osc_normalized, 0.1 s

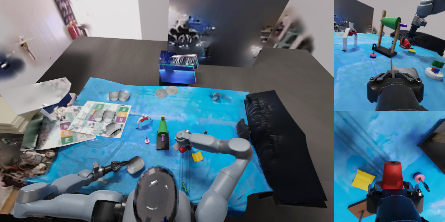R 499 -181 78, 26 -20 -95, 70 71 4, 67. L 338 272 72, 51 -80 -30, -79 -58 21, 8. Camera -56 -20 1242, 62 1 -79, 6 -100 3

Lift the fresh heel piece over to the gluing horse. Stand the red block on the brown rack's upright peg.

[-0.012, -0.073, 0.035, 0.097, 0.016, -0.062, 0.00, 0.004, 0.000, 0.002, -0.001, 0.000, 0.004, 1.00]
